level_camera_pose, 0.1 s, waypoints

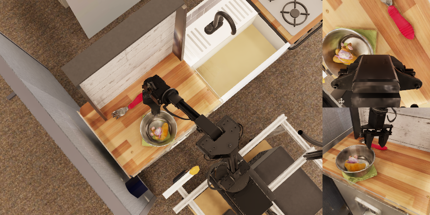R -11 1118 236, 0 98 -22, -5 22 98, 35. Camera 1194, 1 98 20, 100 -1 0
R497780309500598478495522598035

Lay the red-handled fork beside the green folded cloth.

R493779310504598483479517596045
